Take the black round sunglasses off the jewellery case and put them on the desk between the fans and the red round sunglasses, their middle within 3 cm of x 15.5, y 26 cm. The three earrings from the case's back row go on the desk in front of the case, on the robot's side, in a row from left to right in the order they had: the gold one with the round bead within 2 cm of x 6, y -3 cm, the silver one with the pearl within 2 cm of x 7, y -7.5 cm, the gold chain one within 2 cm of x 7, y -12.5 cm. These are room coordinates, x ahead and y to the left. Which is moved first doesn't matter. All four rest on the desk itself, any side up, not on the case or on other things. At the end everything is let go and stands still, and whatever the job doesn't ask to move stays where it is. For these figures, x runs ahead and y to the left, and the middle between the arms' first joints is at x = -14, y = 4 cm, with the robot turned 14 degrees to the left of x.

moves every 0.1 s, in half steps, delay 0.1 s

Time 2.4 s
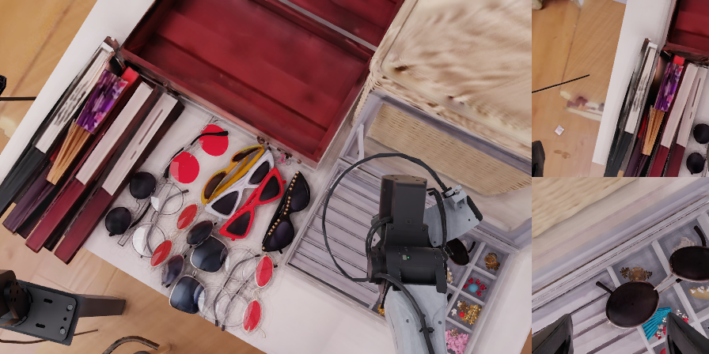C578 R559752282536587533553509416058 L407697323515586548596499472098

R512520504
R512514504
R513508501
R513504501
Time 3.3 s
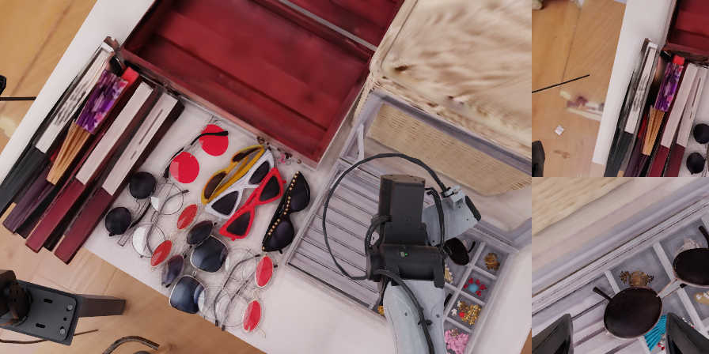C578 R560755283538587532552509415058 L407697323515586548596499472098

hold
hold
hold
hold
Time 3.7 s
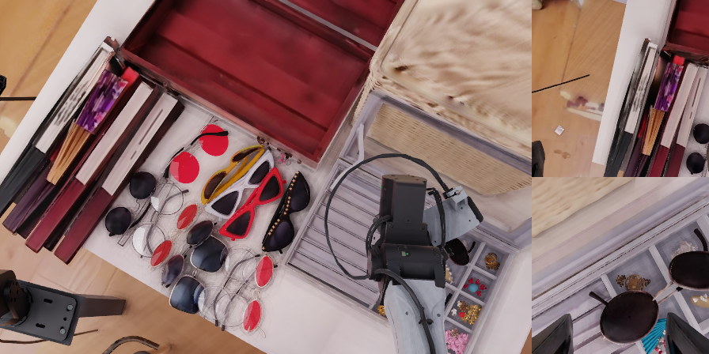C578 R561755282539587532551508415058 L407697323515586548596499472098

R499514498494500502500
R500526496490500502500
R500522496492500501500
R498520496494498500500
R498518496494498502500
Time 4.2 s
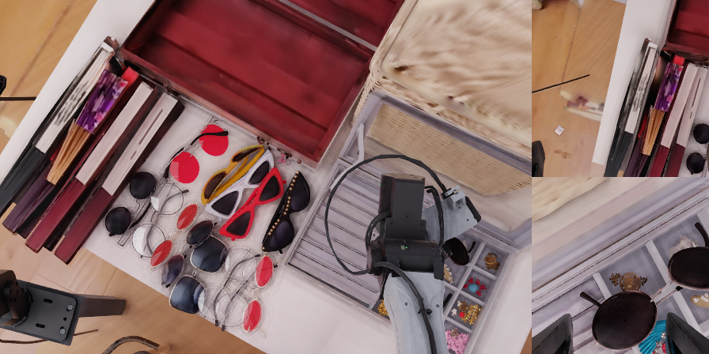C578 R561759282539588528551505414058 L407697323515586548596499472098

R500522496492498501500
R498516496494498502500
R497514497494498502500
R497514499494498502500
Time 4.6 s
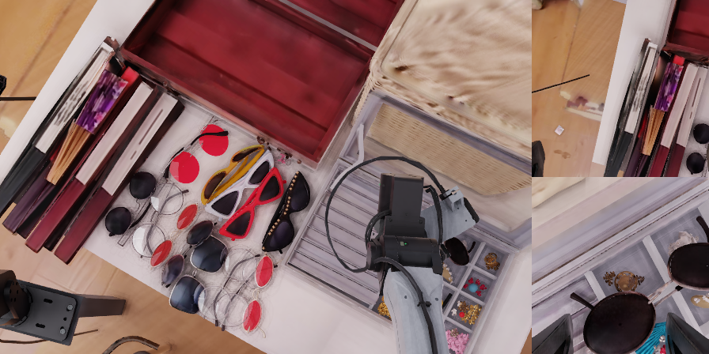C578 R562762281539589525551502414058 L407697323515586548596499472098

R497518497492498501500
R497512499
R498506501
R496504502
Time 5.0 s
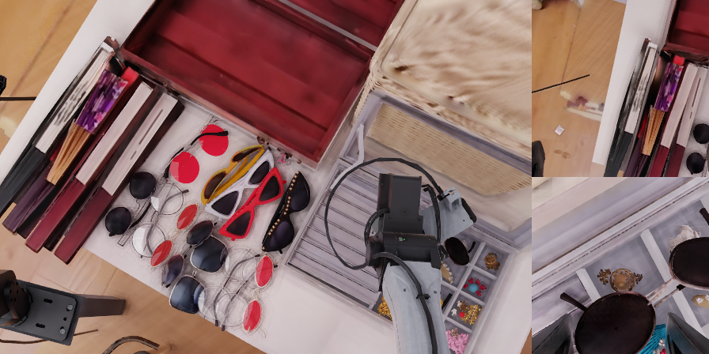C578 R562764280538590522551499414058 L407697323515586548596499472098

R496504502498498501495
R498504501498498501495
R498502501498498501492
R496500502498498501492
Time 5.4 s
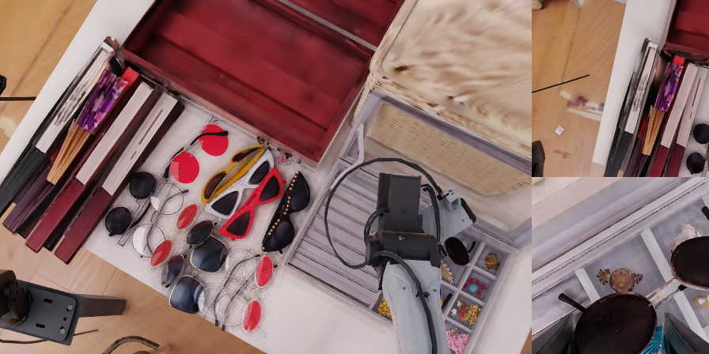C578 R562765280538590521551499414053 L407697323515586548596499472098

R496500502499498503492
R496498502499498503492
R496498502501498502492
R496498502501498502492
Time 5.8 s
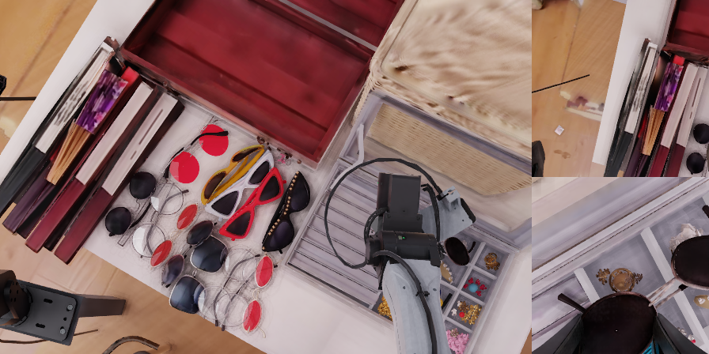C578 R562765280538590521551498414041 L407697323515586548596499472098

R496498502501498502492
R496498502501498502495
R496498502501498502495
R498498501501498502506
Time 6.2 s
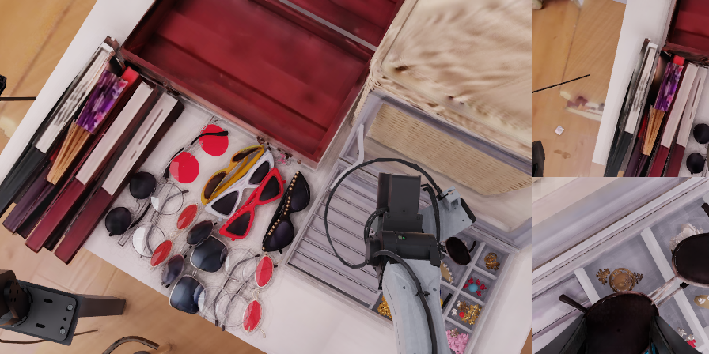C578 R562765280538590521551498414038 L407697323515586548596499472098

hold
hold
hold
hold
hold
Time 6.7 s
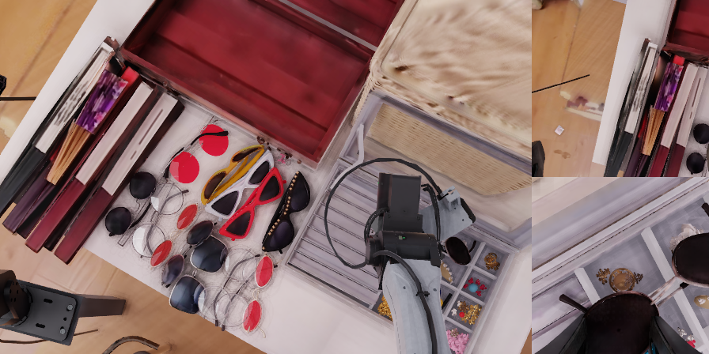C578 R562765280538590521551498414038 L407697323515586548596499472098

hold
hold
hold
R500472504510502498500
R499446509519502499500
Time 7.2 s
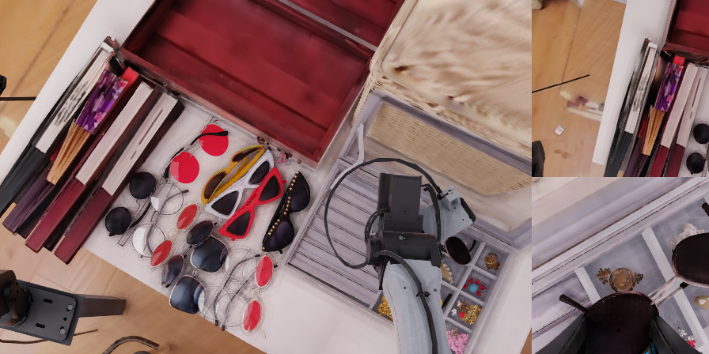C578 R561765280537590521552499414038 L407697323515586548596499472098

R489418511524494496500
R478404509524488495500
R456418503510474494500
R432436504500462494500
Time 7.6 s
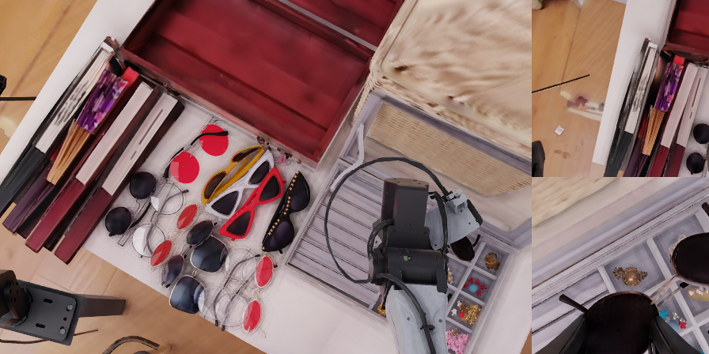C578 R559754280536588532554508416038 L407697323515586548596499472098

R446456511500470494500
R444456516500468494500
R437452510498464494500
R448456515500470496500
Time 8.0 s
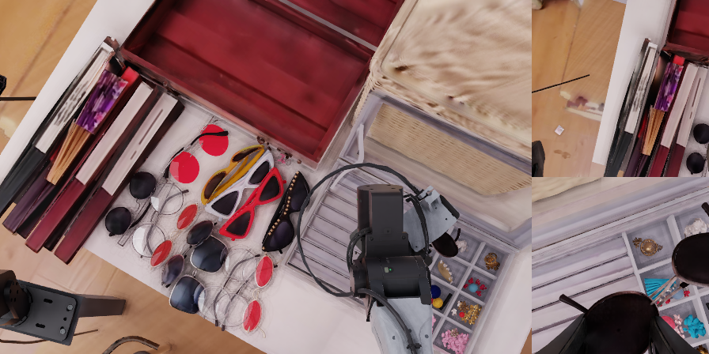C578 R551750279531589533566505425038 L407697323515586548596499472098

R442456522505468496500
R433460521505466496500
R437464519505468496500
R433466525507468497500
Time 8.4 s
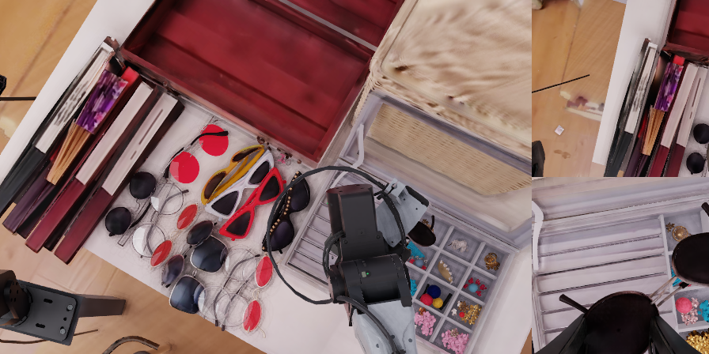C578 R539746280524590536580503440038 L407697323515586548596499472098

R425468528507466497500
R425470528508468499500
R423478534508468499500
R418486538511468500500
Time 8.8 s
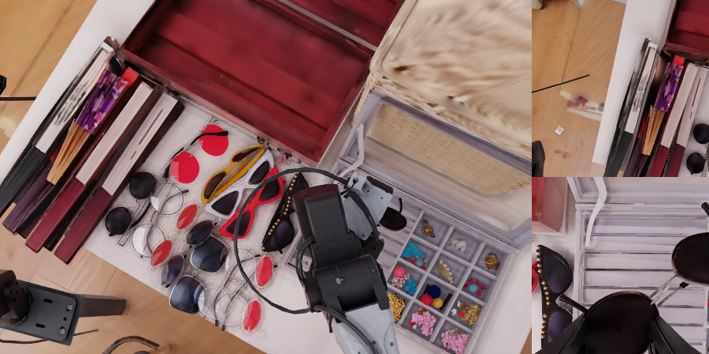C578 R528742282516589542589505455038 L407697323515586548596499472098

R415490541511468500500
R415492541512468502500
R414492544513468501500
R412492544513468501500
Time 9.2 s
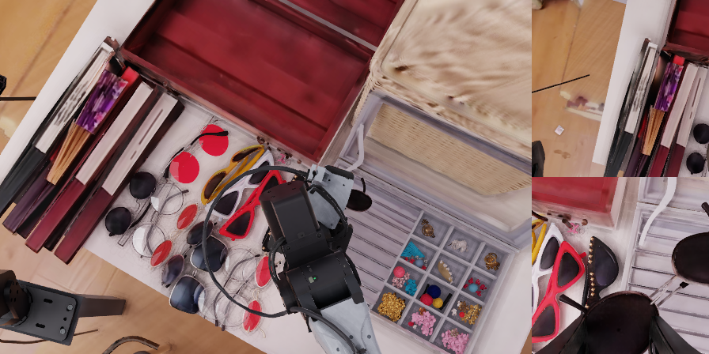C578 R515742286507587548595509471038 L407697323515586548596499472098

R410494543513468501500
R408494544513468501500
R410494543513468501500
R407494542514468503500
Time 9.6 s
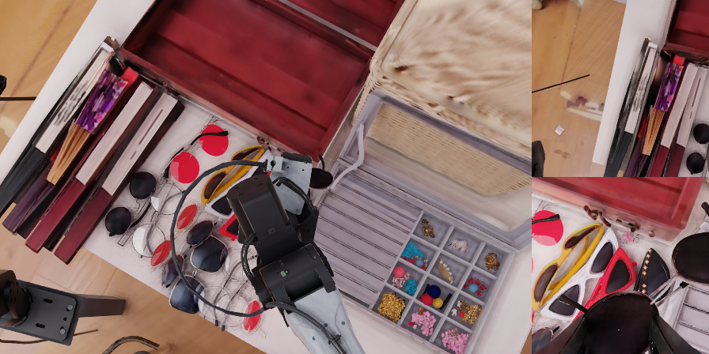C578 R502742292496584554598513488038 L407697323515586548596499472098

R407494542514468503500
R406496540514468503500
R404500541513468501500
R404502541513468501500
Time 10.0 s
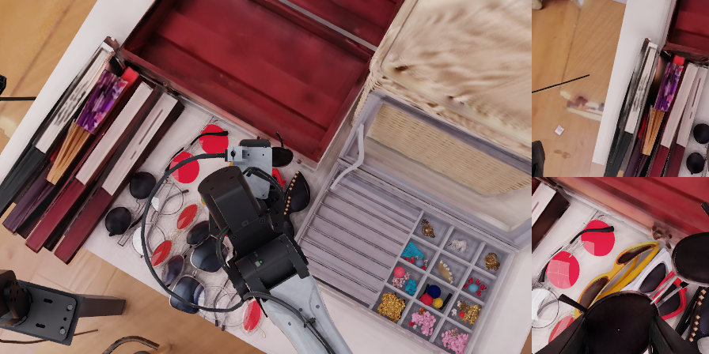C578 R489743298484580558599516505038 L407697323515586548596499472098

R403504542513468501500
R430502531509478501500
R431510532509480501500
R425514539510482503500
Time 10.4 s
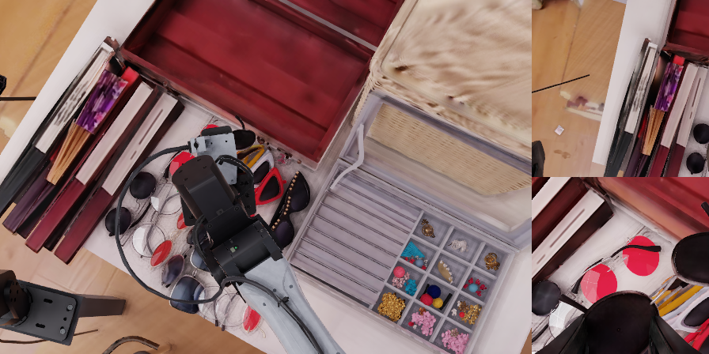C578 R477745303475577559597517519038 L407697323515586548596499472098

R414522544510480503500
R419532540507482501500
R429532538506486500500
R440528533506490500500
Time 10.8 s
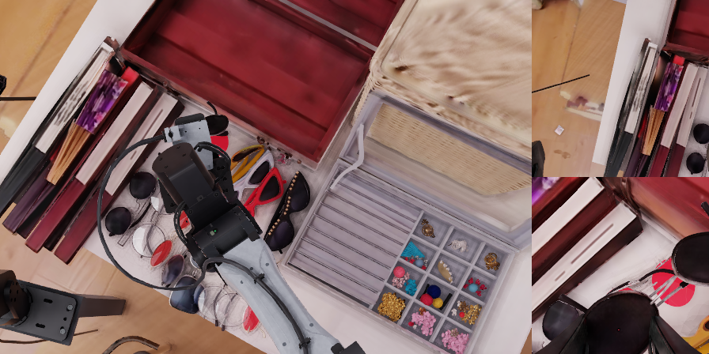C578 R467749309469575559595518528038 L407697323515586548596499472098

R447520530506492500500
R454514525506494500500
R463508520505496502500
R468508517504496500500
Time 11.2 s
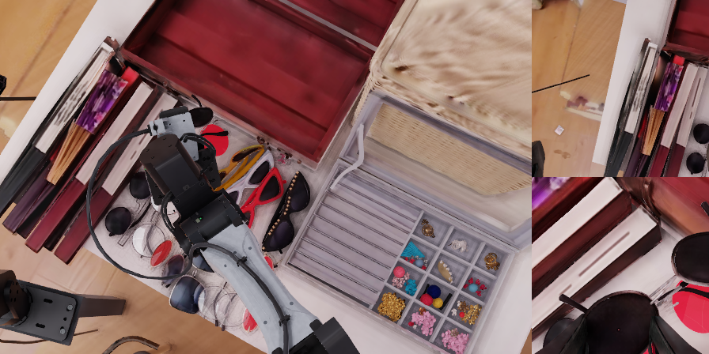C578 R462753313467574558594517531038 L407697323515586548596499472098

R468508517
R468510517
R467514515
R467514515
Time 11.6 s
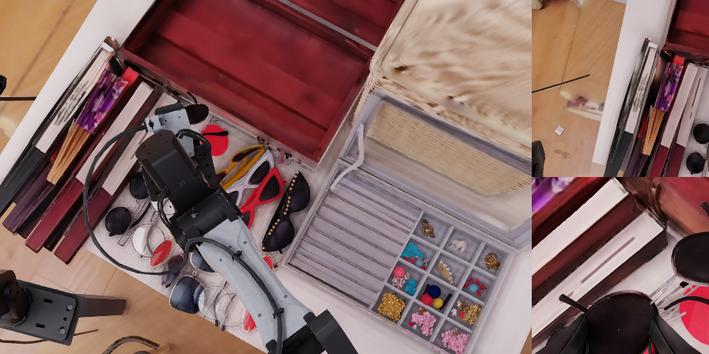C578 R460755314467574558593517531038 L407697323515586548596499472098

R468512517
R471508514
R475504512
R476500510
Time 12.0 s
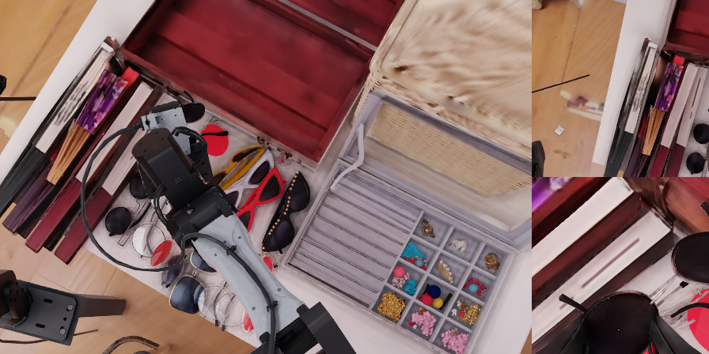C578 R459757315467574558593517532038 L407697323515586548596499472098

R478500509
R478500509
R480500508
R484502504
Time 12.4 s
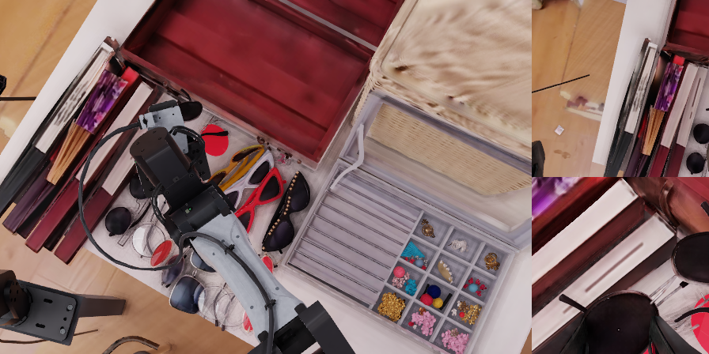C578 R457757316466574558593517532038 L407697323515586548596499472098

R493502503
R498500505
R502498504
hold
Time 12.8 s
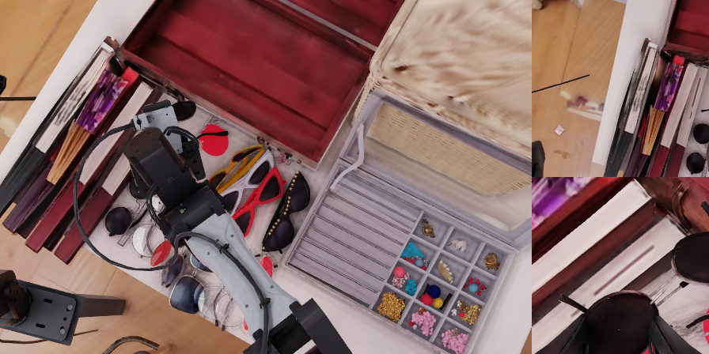C578 R455757316465573558593518533038 L407697323515586548596499472098

hold
hold
hold
hold
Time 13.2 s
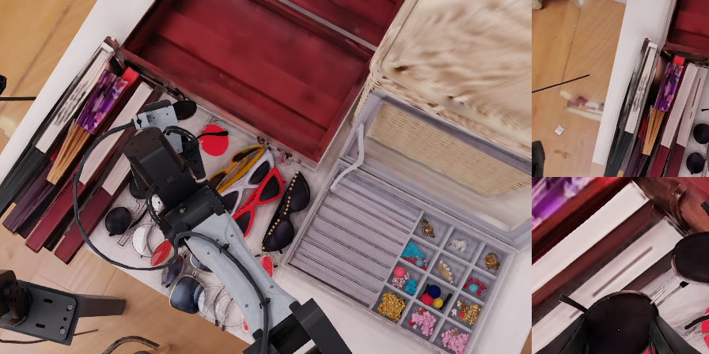C578 R456757316466573559593517533038 L407697323515586548596499472098

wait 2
R500504504
R499508507500498500500
R499518509497498499500
R501528508495496498500
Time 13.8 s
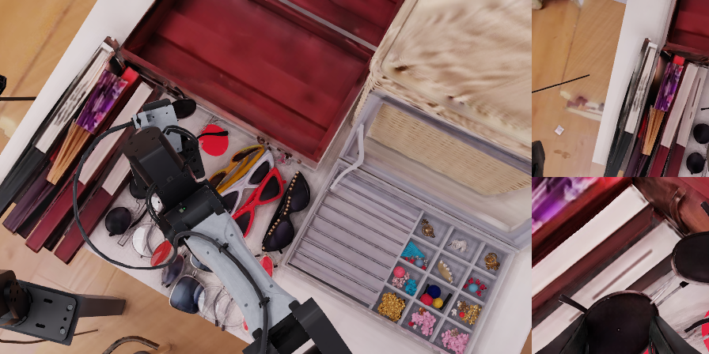C578 R455757317466573559593517533038 L407697323515586548596499472098

R504536505492496497500
R504540500492496497500
R506538498492498497500
R505538496492498497500
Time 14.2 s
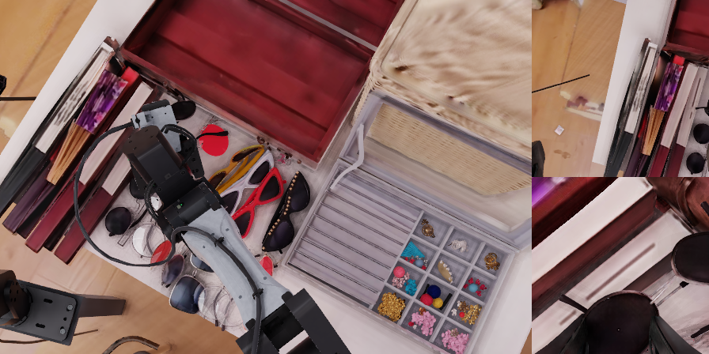C578 R455762317467575557593515533038 L407697323515586548596499472098

R506532498492498497500
R506528498493498499500
R506520498494498500500
R504514498
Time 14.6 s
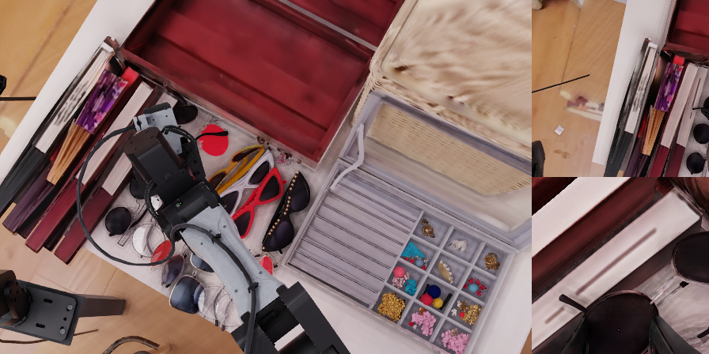C578 R455766317468577556593515533038 L407697323515586548596499472098

R506512493493498499500
R509512490492498497500
R514512488490498496500
R514510486490498496500
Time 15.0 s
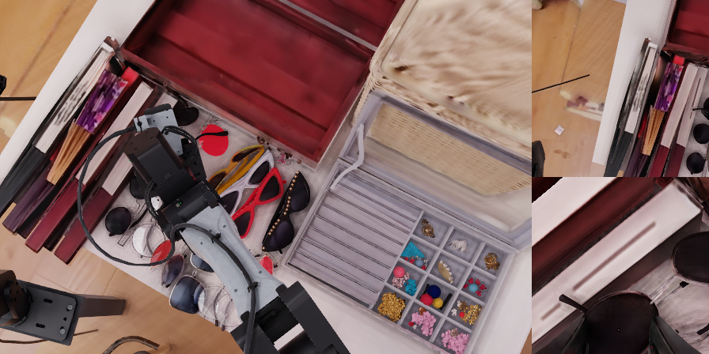C578 R456767316469578554593514533038 L407697323515586548596499472098

R511506489492498497500
R510502492493498499500
R510502494493498499500
R509500494
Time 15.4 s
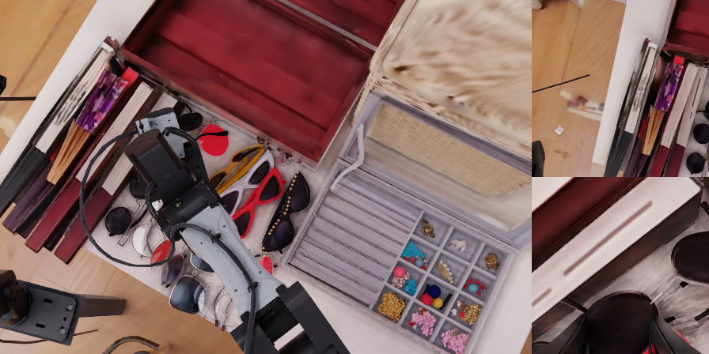C578 R457769314471581552594513532038 L407697323515586548596499472098

R505498496
R504498498
R504498498
R504498498
R506498498
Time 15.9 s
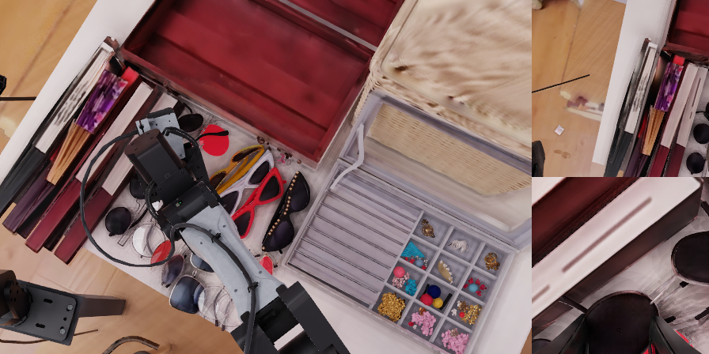C578 R458769314472581551594512532038 L407697323515586548596499472098

R504498498
R504496498
R502496499
R502496499
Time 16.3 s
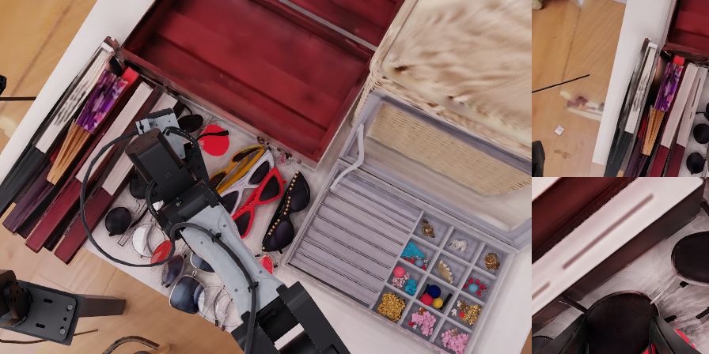C578 R458769314471582550594512533038 L407697323515586548596499472098

R503498501
R503498501
R503498501
R503498501
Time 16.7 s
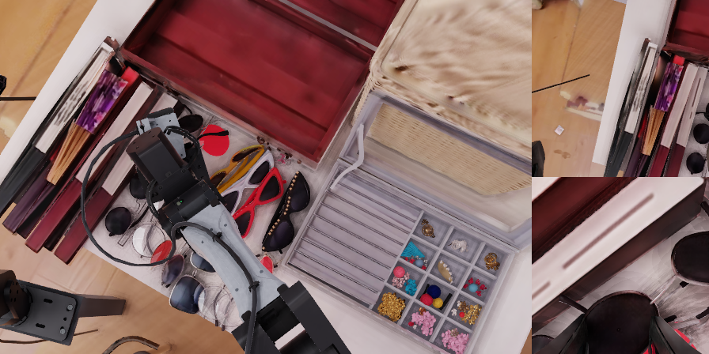C578 R458769314471582549593513533038 L407697323515586548596499472098

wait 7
R502498499501500502516
R502498499501500502516
R501498497500500500510
hold
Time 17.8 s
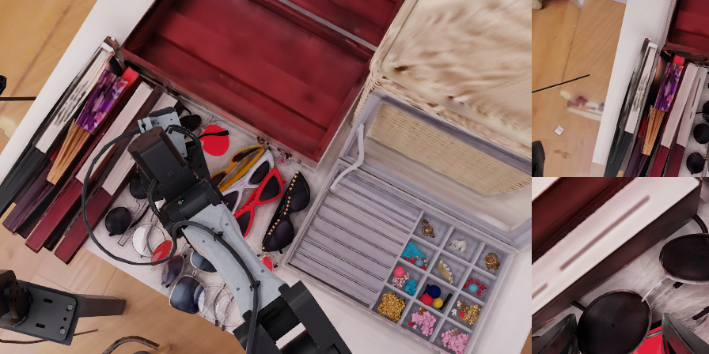C578 R458769314471582549593513533053 L407697323515586548596499472098

R498500494
R496500495
R496500495
R498500494
R498500496
hold
R498474501506500504500
R497448503509500507500
R505418502513504510500
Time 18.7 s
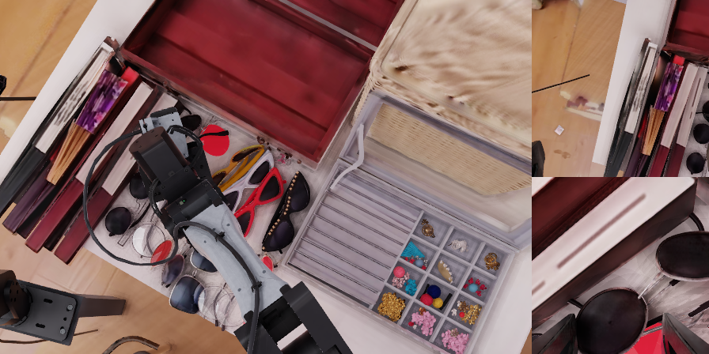C578 R459769314471582549594513533053 L407697323515586548596499472098

R515400500515506511500
R542424487509512505492
R564456476502518499492
R584484472494522496495
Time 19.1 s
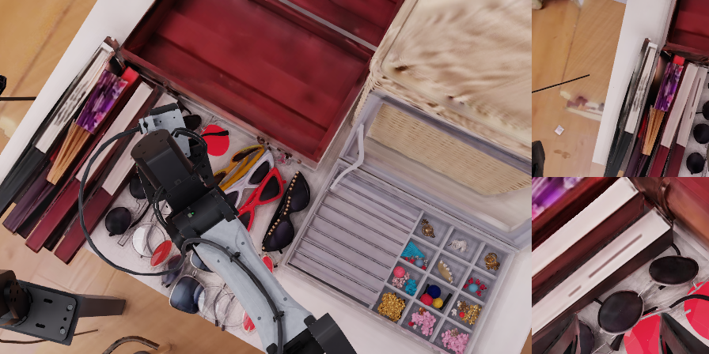C578 R460752312467576556593516533048 L407697323515586548596499472098

R567502485494520496500
R568496487496522495493
R572492481496522495493
R586488473495526493500
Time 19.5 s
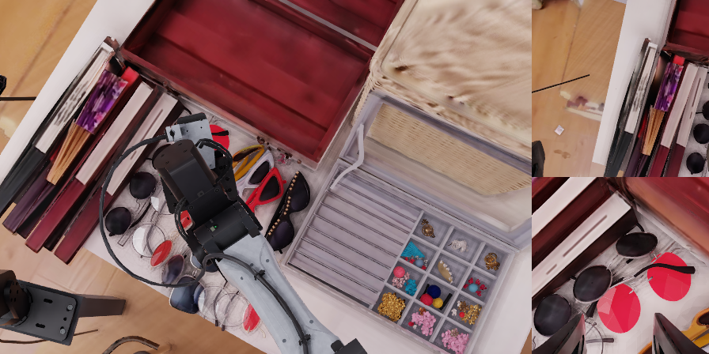C578 R469750308471577556595516527043 L407697323515586548596499472098

R566486488498522496500
R566488488498522496493
R574496481496522495493
R588496473493526494500
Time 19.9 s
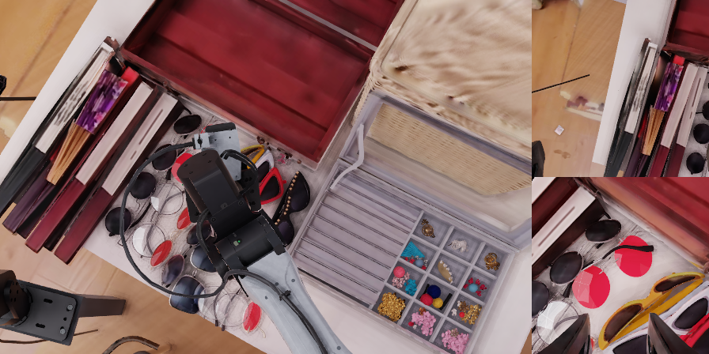C578 R481746303478579557597514518035 L407697323515586548596499472098

R567494485496522495500
R566494488498522496494
R576502484496524495495
R592504476495528493500
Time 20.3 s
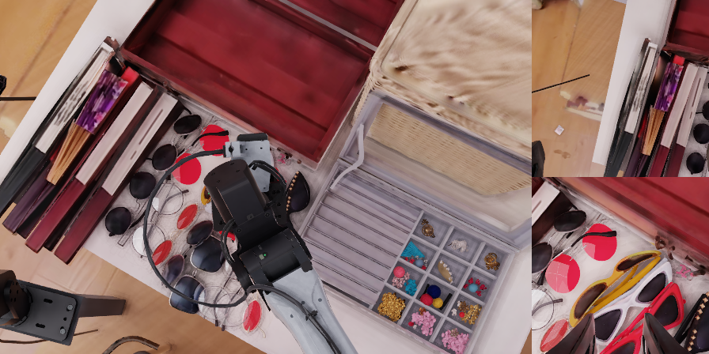C578 R492744299484580557599513509030 L407697323515586548596499472098

R568500487498522494500
R568502487498522494500
R576508486495524493500
R595512479495528493500
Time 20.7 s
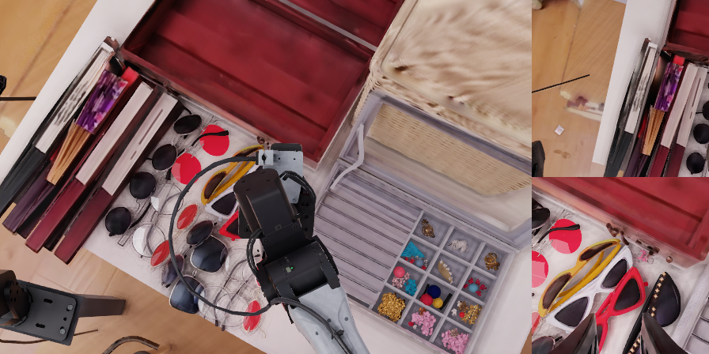C578 R503742295491581558599512499029 L407697323515586548596499472098

R571508488498522494500
R571508488498522494495
R576514486496524495495
R594518481493528494500
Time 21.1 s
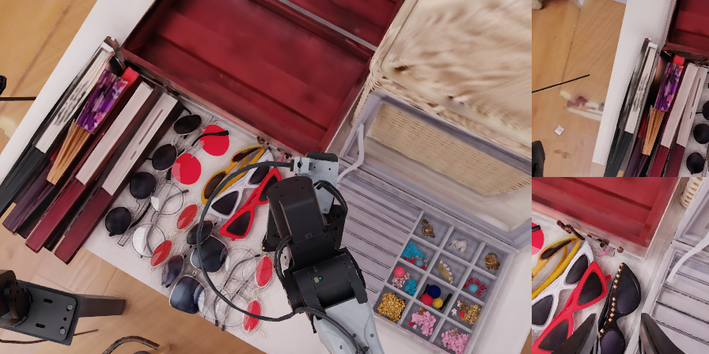C578 R515742293498582558599511489026 L407697323515586548596499472098

R570514486496522495500
R569514489498522494500
R576518486496522495500
R593520486495526493500
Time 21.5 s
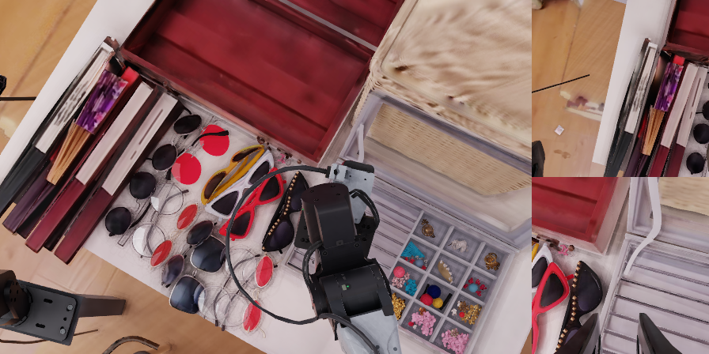C578 R526743290505582557597510478025 L407697323515586548596499472098

R568516492498520494500
R565520491497518493500
R572526492497518493500
R591528489497522493500
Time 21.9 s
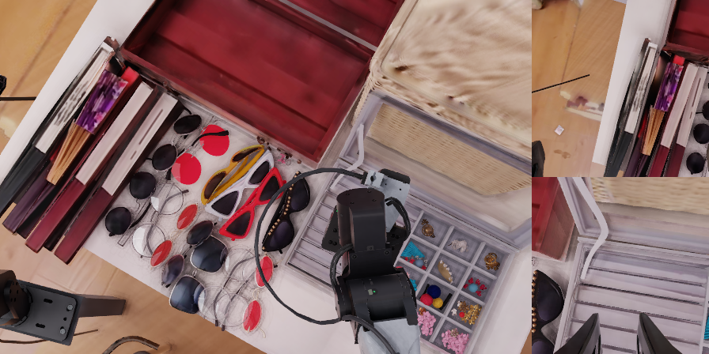C578 R538744288512582555594509466025 L407697323515586548596499472098

R591534491495518493500
R588540492496516495500
R578542494496510495500
R565552495493506499500
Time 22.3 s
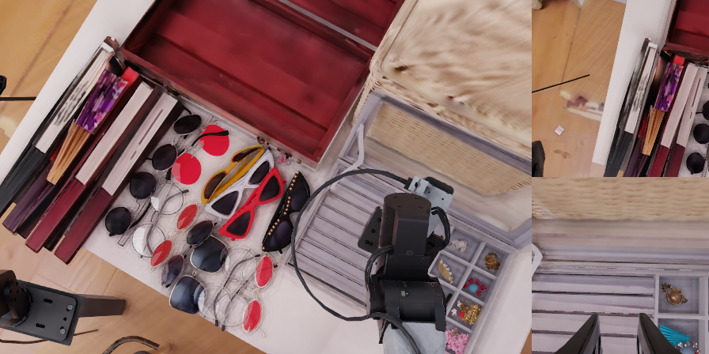C578 R553747286521581555589507455025 L407697323515586548596499472098

R552556496491502499500
R542558498489500500500
R533556497489498500500
R527548498490498502500
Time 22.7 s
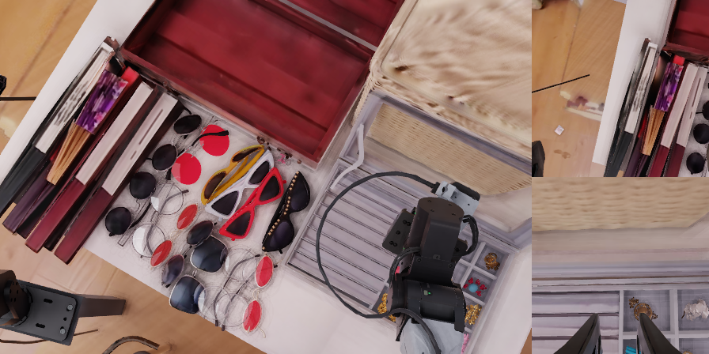C578 R563752286524580554587506451025 L407697323515586548596499472098

R516540498490498502500
R513538499493498503500
R511538500493498503500
R514540498492500501500
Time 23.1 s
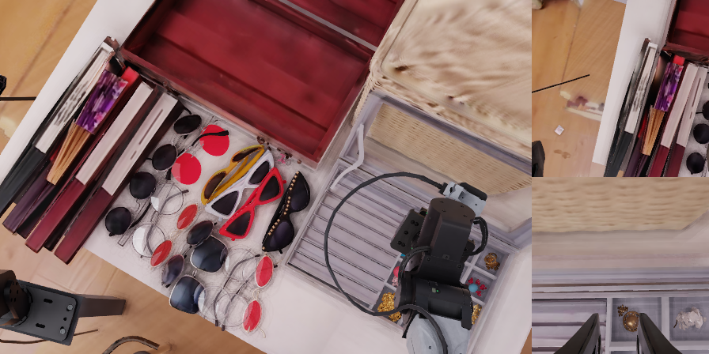C578 R566754286524580554587506452025 L407697323515586548596499472098

R514542498490500502500
R514540498492500501500
R514540498493500503500
R509536496493498503500
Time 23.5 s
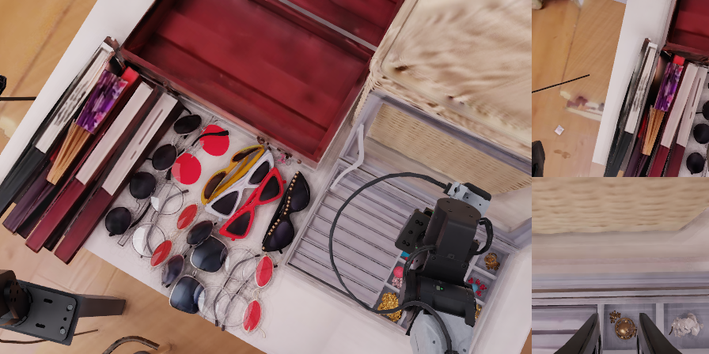C578 R568756287525580554587506451025 L407697323515586548596499472098

R505532496491498504500
R503530497491498504500
R501528497493500503500
R503528497493500503500
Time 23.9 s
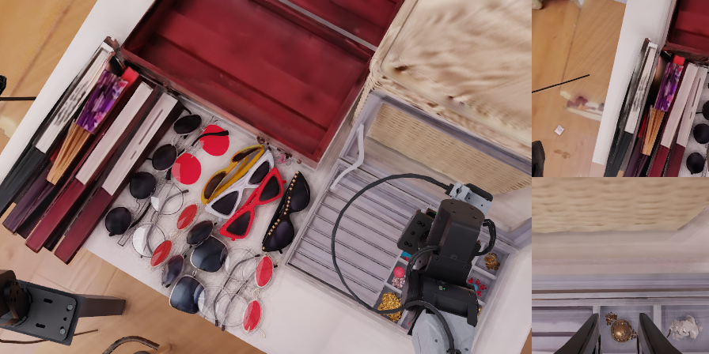C578 R568757286524581554587506452025 L407697323515586548596499472098

R501526497493500503500
R502522499494500502500
R502512499
R503504501
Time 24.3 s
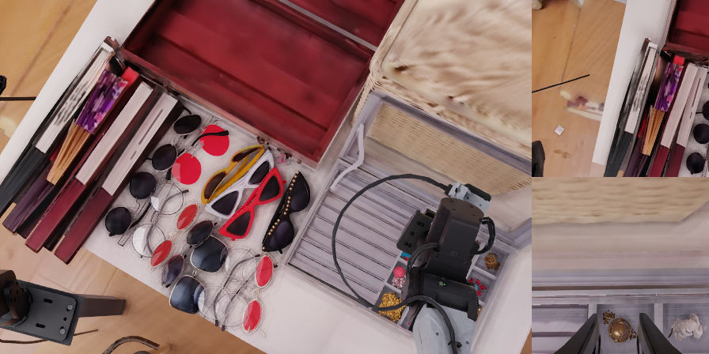C578 R568760286523583551587505452025 L407697323515586548596499472098

hold
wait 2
R498512496496500500500
R495524493492498501500
R494532491488498503500
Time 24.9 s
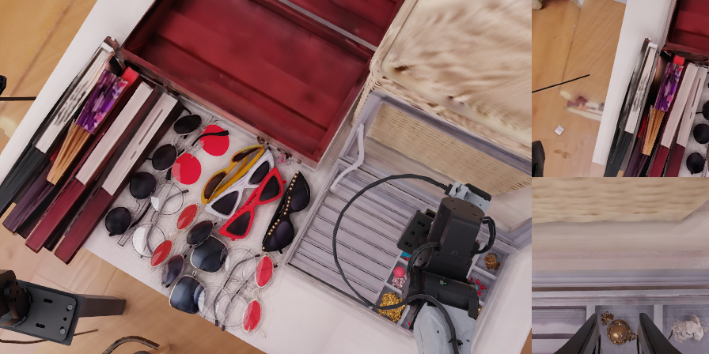C578 R569762286523583550587505452025 L407697323515586548596499472098

R494530491488498503500
R495524493492498501500
R495518493493498503500
R495518493493498503500
